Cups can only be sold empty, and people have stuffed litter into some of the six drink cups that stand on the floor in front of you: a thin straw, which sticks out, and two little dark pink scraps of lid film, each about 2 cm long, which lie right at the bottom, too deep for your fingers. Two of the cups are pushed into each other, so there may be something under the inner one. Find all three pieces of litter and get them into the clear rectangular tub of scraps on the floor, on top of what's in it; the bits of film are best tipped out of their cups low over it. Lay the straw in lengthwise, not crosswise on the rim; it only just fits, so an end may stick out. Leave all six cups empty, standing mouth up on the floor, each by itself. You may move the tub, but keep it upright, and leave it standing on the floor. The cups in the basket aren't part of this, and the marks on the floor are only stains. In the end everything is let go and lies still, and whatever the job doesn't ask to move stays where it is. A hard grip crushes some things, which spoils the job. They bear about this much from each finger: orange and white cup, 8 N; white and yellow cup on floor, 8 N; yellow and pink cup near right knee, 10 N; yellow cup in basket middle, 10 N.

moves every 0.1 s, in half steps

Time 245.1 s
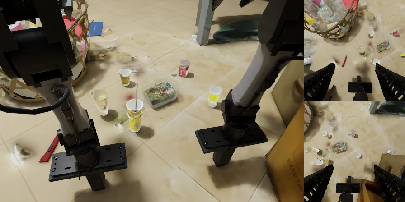C543 R558552419491589546598500519094 L429553392491588546598500519094

R473514503504502501495 L502520504504508498500
R449530506506504502495 L504540508509514497500
R428538509513508502495 L508556513516524494500
R429526514522514503495 L509548518527528497500
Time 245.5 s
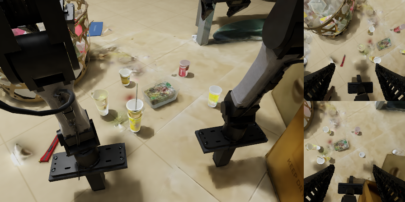C543 R548561418490590542597500523088 L429564391496590544599497515094

R440514519527520504495 L511534527533532498500
R444512522528522505495 L513532531536534498500
R442514523529524508495 L512536535536536498500
R440516519529522508495 L513540534536538498500
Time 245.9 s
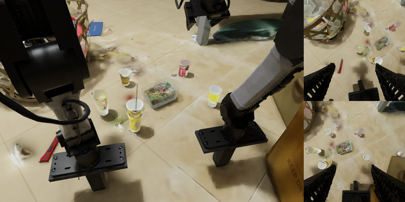C543 R537569417491588547598499521081 L430575392505586551600492503094

R440516517529524508495 L515542535538540497500
R440514517530524509495 L515540535540540499500
R441514515529524511495 L515536535540540499500
R442516513529524511495 L515534537540540499500
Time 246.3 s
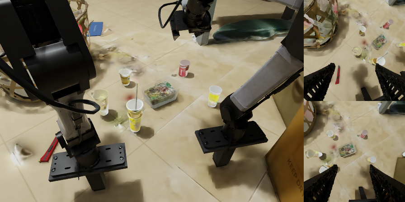C543 R525577416493584554598497517074 L431587394517580558599488488094

R442516511531524512495 L514538536541540497500
R443520509528524512495 L515544535538540497500
R442526506526524511495 L514552532535540495500
R441530505525526510495 L514552532537540496500
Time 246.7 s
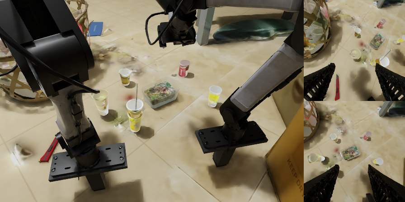C543 R516582414493579560599498513068 L432597396527573563596487474094

R442530503525524510495 L513548531538538495500
R443530497525524510495 L514550529538538495495
R446530494526524511495 L514550529538540495495
R449530494525522510495 L513548526538538495500
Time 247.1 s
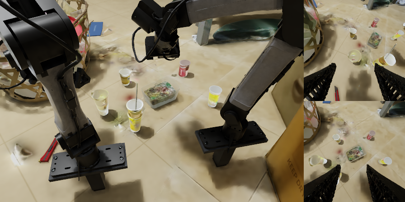C543 R504592410496574567600498508060 L432611399541564565589486457090

R450532487525522510495 L516550523538538495500
R451534486525522510495 L517550521539538493500
R454532483525522510495 L518546520536534493500
R456534479523522509495 L517548517536534491500
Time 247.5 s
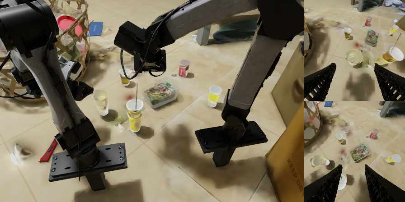C543 R495600405498570572600499504053 L434623401554556563581488442090

R459534474525522510495 L515544517537534492500
R463526477523520509495 L509536518535530492500
R464520478522518510495 L508528520535528492500
R467510484522518510495 L507520517533524491500
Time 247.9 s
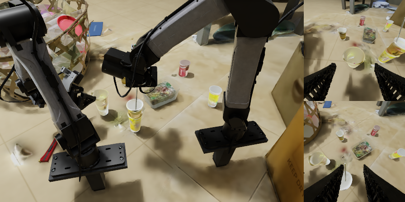C543 R489609399502566576600499499046 L434634403563549560571494430090

R469502486522516510495 L510520514528522488500
R475500487520514509495 L515516506522518486500
R488492496517512507495 L517500500515512486500
R494490498515510503495 L517496497511510484500
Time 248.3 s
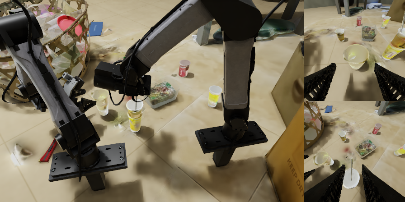C543 R485612396502562579600505494039 L434639405568544559565501424090

R494490498514508500495 L517494497509508484500
R495494494514506497500 L516498499505508482500
R497496493512506494500 L518498495504506481500
R499496494512506494500 L518498495504506481500
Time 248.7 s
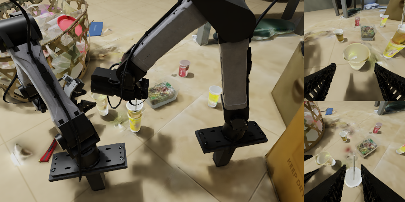C543 R483613394501560580599507493036 L433641405570543557562504422090

R501494496512506494500 L518498495505506479500
R502494494513506492500 L518498495502506480500
R507492497511504491500 L518492495502502480500
R506488502511504491500 L519486494501500481500
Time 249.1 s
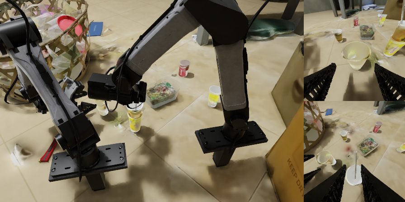C543 R481615392502560580599508492036 L433643406572541556560505420090

R511484505510504492500 L519482494499500480500
R510484507510502492500 L517484493499500480500
R508484506510502492500 L517484493499500480500
R508484506510502490500 L516484494498498482500
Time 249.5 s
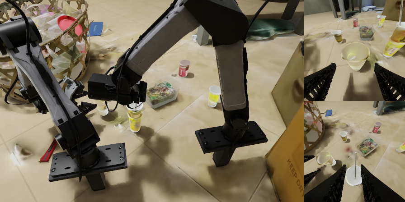C543 R482614393503559581599508491036 L434643405573540556559505420090

R507488505508502491500 L513486495497498483500
R506492502505500493500 L509490497497498486500
R507498500 L508494496497498491500
R506500499 L504498498
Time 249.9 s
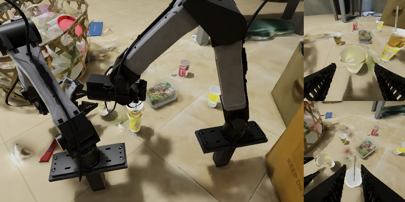C543 R482613393505556583599505491036 L436641405575535556560500420090

hold
hold
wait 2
R500516510499500502495 L509512508
R501532520497500501495 L517522517
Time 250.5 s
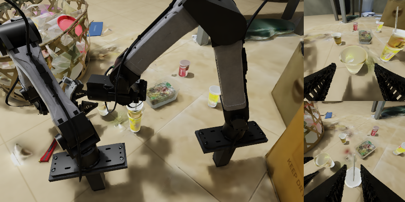C543 R482613393505556583599504491033 L436641405575535557561499420090

R502552533496500502495 L529538528
R498566542495500504495 L539548535
R495564543494498505495 L535548537504500501495
R487554537493496510495 L525542542506498502495
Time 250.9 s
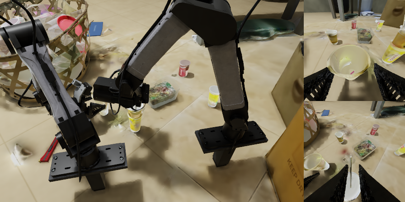C543 R485621398507556583599502490026 L443648408576535554559496419087

R482538526493496510495 L513528538509496504495
R482528519493496510495 L508518530509496504495
R485520511494498508495 L502508521508496503495
R488518506495498507495 L500504514508498503495
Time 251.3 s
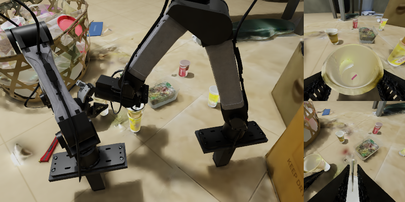C543 R483623401505557582599504491019 L444651412575535556560498420080

R491516506497498505495 L500504510505498503495
R494516505495498504495 L503504507503500502495
R494514505495498504495 L505504503503500502495
R497514505495500504495 L505504503503500502495
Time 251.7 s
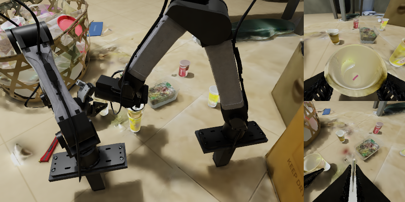C543 R483624401505557582600504491012 L444651412575534557561499420073

R497512505495500504495 L503504502503500502495
R498508503496500502495 L501502503503500502495
R497504501499500502495 L499500502502500501495
L500500500502500501495
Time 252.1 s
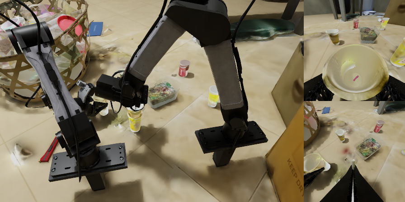C543 R483625401504558581599505491003 L444651413575534557561500420066

L501500498500500500495
hold
hold
R501502498500500500509
